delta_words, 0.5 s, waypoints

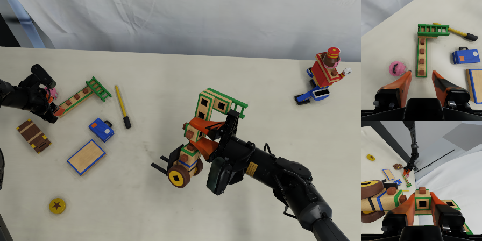R 30 687 328, -82 14 56, 18 -86 48, 31. L -379 936 535, 36 87 34, 68 1 -73, 50. Camera 989, 0 89 46, 100 0 0

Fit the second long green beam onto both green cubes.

R right 0 close 31 L right 17 down 35 away 14 cw 1 close 1
